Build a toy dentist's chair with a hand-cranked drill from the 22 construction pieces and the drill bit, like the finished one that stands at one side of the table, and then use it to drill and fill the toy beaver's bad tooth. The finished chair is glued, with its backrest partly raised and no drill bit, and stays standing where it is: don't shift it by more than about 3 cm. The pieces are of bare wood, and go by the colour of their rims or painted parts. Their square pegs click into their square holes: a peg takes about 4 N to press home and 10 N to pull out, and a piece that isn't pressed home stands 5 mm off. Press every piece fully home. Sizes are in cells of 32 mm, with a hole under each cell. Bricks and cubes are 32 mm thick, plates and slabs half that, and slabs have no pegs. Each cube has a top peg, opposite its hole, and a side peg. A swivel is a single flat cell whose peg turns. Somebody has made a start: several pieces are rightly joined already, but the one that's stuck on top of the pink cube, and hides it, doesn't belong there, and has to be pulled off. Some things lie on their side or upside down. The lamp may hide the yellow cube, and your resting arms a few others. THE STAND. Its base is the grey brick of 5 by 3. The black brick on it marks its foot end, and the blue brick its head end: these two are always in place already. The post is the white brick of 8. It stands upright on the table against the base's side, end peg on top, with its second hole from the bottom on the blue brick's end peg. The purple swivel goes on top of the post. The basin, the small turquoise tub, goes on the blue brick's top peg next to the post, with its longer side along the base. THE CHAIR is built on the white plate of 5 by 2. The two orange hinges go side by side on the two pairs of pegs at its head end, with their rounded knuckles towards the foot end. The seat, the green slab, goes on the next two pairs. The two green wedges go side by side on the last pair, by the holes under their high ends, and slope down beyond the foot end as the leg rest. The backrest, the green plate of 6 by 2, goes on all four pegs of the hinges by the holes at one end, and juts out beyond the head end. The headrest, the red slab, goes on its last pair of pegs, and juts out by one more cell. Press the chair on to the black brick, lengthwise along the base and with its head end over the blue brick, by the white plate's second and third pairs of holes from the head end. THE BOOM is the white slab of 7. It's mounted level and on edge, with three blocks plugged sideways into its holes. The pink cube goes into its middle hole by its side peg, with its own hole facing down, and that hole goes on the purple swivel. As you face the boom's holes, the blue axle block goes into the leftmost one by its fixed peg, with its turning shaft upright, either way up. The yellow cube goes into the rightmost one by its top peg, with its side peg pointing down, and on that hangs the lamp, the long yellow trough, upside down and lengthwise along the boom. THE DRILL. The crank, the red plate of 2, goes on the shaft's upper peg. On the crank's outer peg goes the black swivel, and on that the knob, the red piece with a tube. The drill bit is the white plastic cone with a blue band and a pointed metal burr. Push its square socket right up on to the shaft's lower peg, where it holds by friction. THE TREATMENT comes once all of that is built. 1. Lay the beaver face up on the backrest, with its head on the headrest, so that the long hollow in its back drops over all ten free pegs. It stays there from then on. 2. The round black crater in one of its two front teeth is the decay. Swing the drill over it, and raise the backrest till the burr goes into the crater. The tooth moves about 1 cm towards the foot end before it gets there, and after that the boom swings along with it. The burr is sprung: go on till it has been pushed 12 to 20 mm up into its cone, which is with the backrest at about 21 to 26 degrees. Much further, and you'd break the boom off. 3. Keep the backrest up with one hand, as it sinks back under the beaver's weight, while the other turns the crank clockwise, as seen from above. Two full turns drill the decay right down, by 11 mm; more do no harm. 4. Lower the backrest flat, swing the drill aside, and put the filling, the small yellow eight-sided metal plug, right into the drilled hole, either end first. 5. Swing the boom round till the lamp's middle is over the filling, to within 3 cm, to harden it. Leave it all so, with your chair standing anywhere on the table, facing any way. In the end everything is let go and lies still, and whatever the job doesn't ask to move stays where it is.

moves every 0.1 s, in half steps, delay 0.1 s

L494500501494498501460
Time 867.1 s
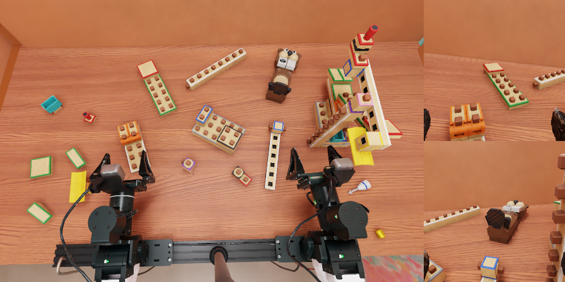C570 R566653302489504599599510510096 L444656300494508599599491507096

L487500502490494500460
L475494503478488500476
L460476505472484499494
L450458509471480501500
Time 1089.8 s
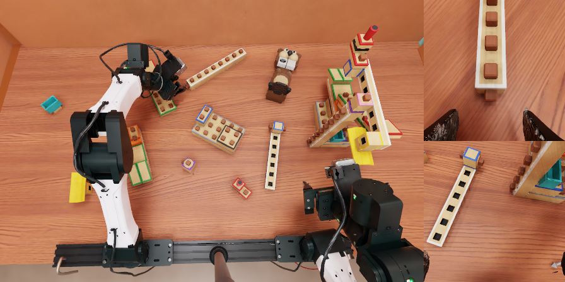C570 R570652280501574567598486513096 L474687373558571540557499418052

R470530498495494517500
R474528497495494513500
R476526500495494513500
R475526501497494514500
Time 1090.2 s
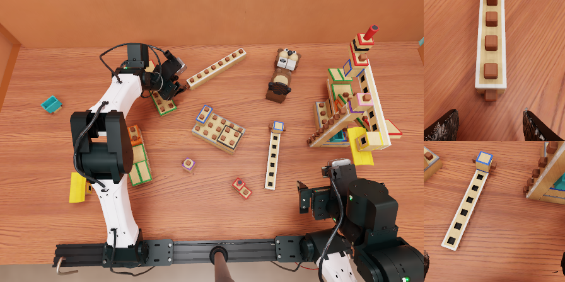C570 R567653281495573568599493515096 L474687373558571540557499418052

R477526502498494512500
R482526497494494509500
R487524495493494507500
R489522496493496505500
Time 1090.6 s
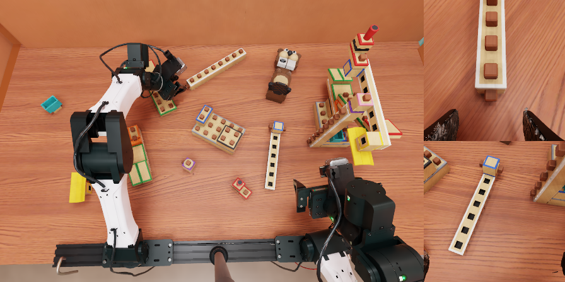C570 R565653282491572569599497516096 L474687373558571540557499418052

R491522496493496503500
R493522497493498503500
R494522497493496503500
R494522497494496501500
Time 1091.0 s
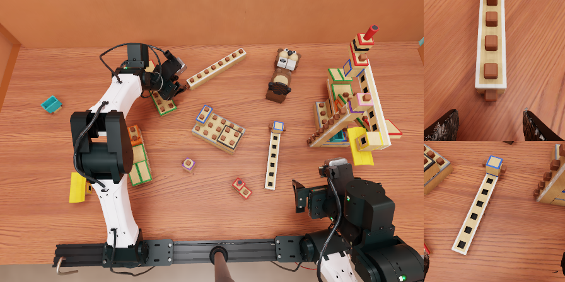C570 R564653282490572569599498517096 L474687373558571540557499418052

R494522497494496501500
R494522497494496501500
R496522497
R496522497
R494522497494496501500
R494522497494496501500
R494522497494496501500
R496522497494498501500
R496522497
R496522497
R496522497
R496522497494498501500
R496522497494498501500
R496522497494498501500
R496522497494498501500
R496522497494498501500
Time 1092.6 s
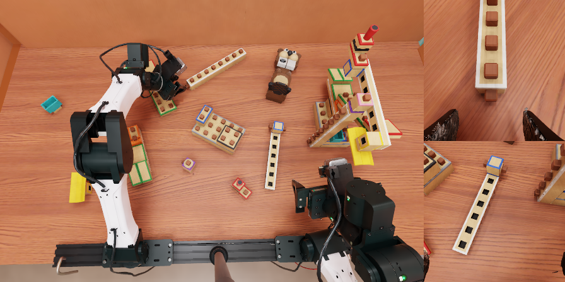C570 R564654282489572569599498517096 L474687373557572540557499418052

R496518497
R496512497
R496506499
R496504499
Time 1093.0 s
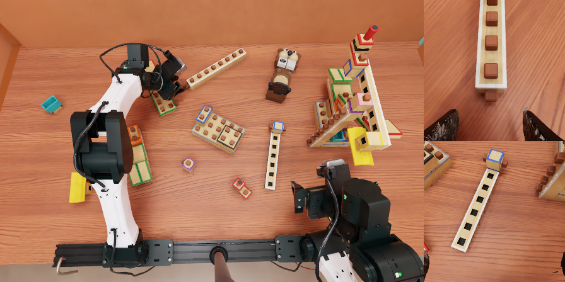C570 R564656281490573567599498517096 L474687373557572540557499418052

R496502499
R496504499
R496502499 L511514508
R496502499 L521528516
R496502499 L520530512
R496502499 L528544511
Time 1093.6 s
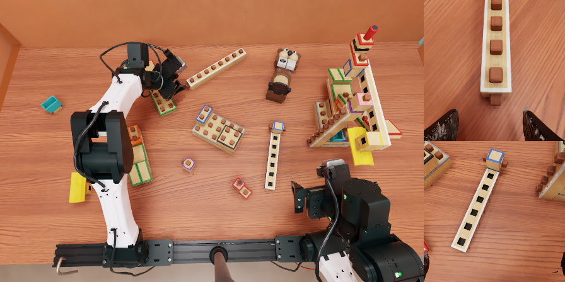C570 R564656282490573567599498517096 L474687375557571542558501418052

R496504499 L530548516
R496504499 L526542515
R498502500 L525536519
L523524521
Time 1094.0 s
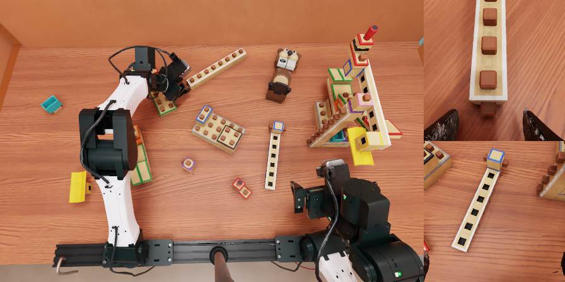C570 R564656281489573567599499517096 L477692375557572540558499418052

L522522522
L521524518
L519524516
L517524515
